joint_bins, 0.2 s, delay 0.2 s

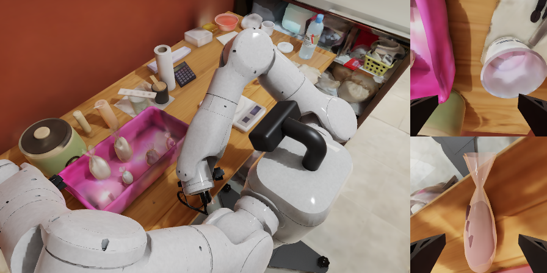R joints 35 -102 -25 -110 43 48 65, 230 36 92, 18 -33 -93, 58 79 -17, 72. L joints 108 54 -80 -94 35 -38 2, 480 427 206, 42 4 -91, -9 100 0, 89. Camera -28 321 868, 39 -45 -81, -76 -65 0

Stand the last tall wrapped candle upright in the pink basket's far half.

123 127 123 128 128 129 121 201 128 128 128 128 128 128 128 254
